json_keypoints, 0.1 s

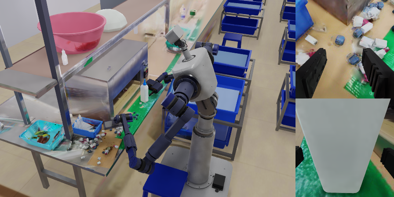R 536 -285 70, 28 94 -22, 96 -28 1, 82. L 581 223 79, 44 -50 -75, -75 -66 0, 35. Base. Camera -219 1524 1354, 31 -76 -56, -93 -38 0
{"right": {"points": [503.3, -397.1, 96.2, 487.5, -270.5, 69.2, 585.3, -299.2, 70.0]}, "left": {"points": [528.3, 283.1, 168.8, 560.2, 205.0, 79.1, 601.8, 241.3, 79.2]}, "base": [0.0, 0.0, 0.000]}

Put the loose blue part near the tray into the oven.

{"right": {"points": [490.1, -433.3, 102.1, 474.4, -306.7, 75.1, 572.3, -335.6, 75.8]}, "left": {"points": [556.8, 281.6, 151.3, 580.8, 203.8, 59.6, 622.0, 233.3, 59.4]}}
